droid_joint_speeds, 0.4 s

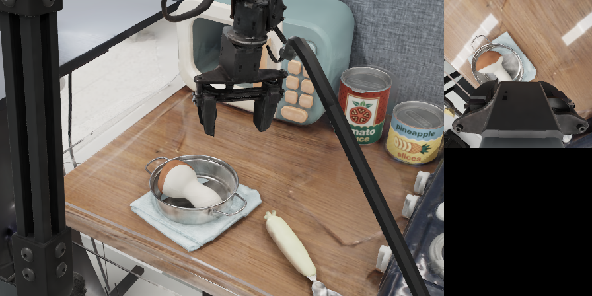R joints 8 11 11 8 71 -47, 314 53 109, -7 7 -100, 77 -64 -10, 51. Camera -133 -217 444, 69 44 -58, 54 -84 0

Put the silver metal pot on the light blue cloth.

[0.00, 0.00, 0.00, 0.00, 0.00, -0.01, 0.00]
